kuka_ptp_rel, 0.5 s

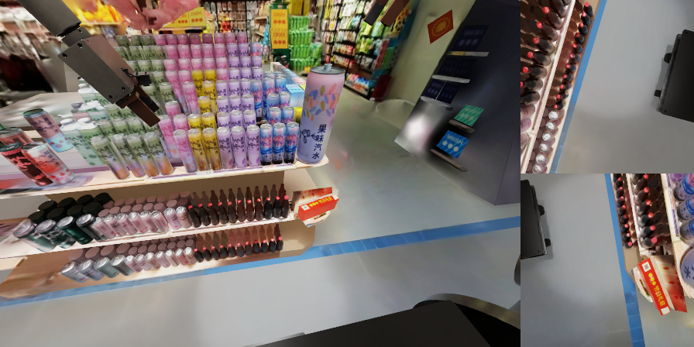R joints -118 -79 130 -11 -13 -130 131, 626 -369 620, 8 40 -91, 98 -18 0, 72. L joints -65 67 60 -74 13 -75 -136, 590 169 459, 10 -39 -92, -97 -26 0, 72. Torso joints 567. Base. Head -10 42. Camera 149 -14 617, 75 -12 -65, -17 -99 -1

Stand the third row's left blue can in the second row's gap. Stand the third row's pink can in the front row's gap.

L: GRIP(71.7)
SET_base({forward 25.1, left 1.3, turn_left 0.33})
